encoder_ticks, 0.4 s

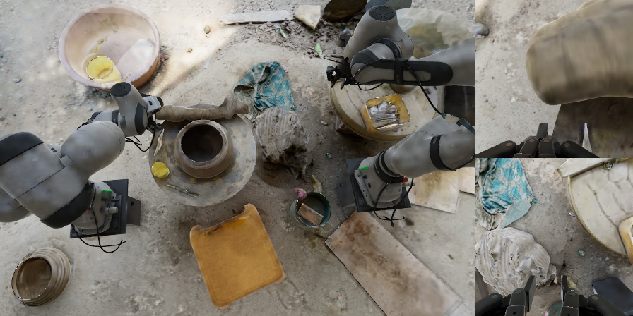R joints 33 -26 -6 -156 -3 130 47, 330 -442 529, 0 0 -100, -30 -95 0, 35. L joints 48 -35 -104 -154 -66 142 22, 280 357 354, 1 1 -100, -34 -94 -1, 0. Camera -230 -1 1448, 30 -1 -95, -9 -100 -2
2424,1753,1976,275,2009,3524,2579,35,2599,1645,867,298,1295,3668,2296,0

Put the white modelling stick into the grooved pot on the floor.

2424,1753,1976,275,2009,3524,2579,34,2482,1643,1029,278,1373,3610,2269,34
